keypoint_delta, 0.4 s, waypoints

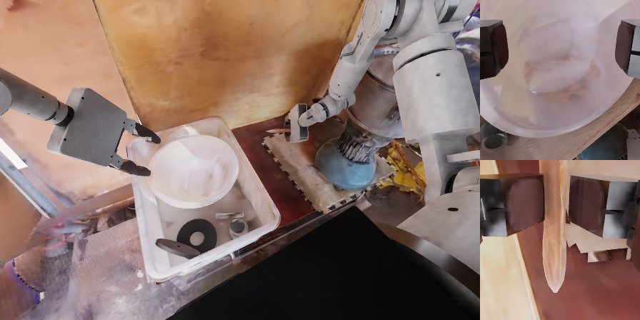R 260 747 882, -1 75 66, 2 66 -75, 16. L -303 513 475, 22 88 41, 23 -46 86, 101. Base. Head -29 48. Camera 897, 0 75 67, 100 0 0

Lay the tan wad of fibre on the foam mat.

R505504500501504496500498503 L500500500500500500500500500 B500500500 E500500
